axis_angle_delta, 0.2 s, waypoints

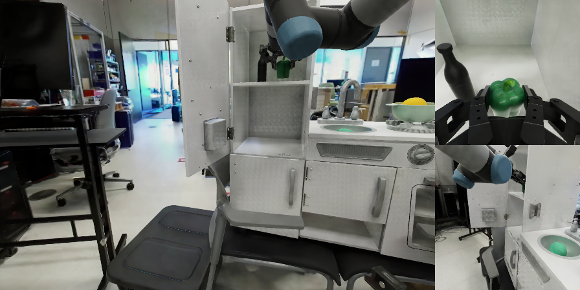R 828 -28 211, 68 -54 -50, -62 -79 0, 42. Camera 204 405 133, 92 -30 -25, -31 -95 -2

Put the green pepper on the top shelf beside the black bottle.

position: 0.8 -0.8 -0.7; rotation: -0.03 0.94 0.35 0.1; gripper: 0.2
